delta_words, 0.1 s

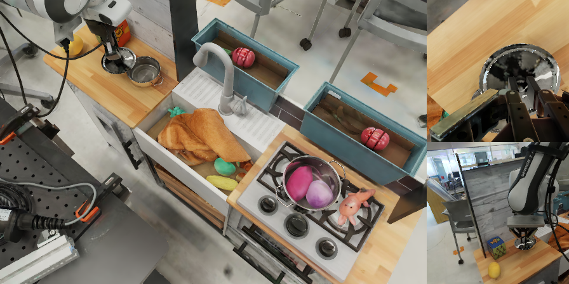R -267 685 605, 1 100 1, -28 -1 96, 17. Camera 766, 0 90 44, 100 0 0

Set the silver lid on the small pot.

R right 40 down 1 away 6 cw 8 tipleft 1 close 16
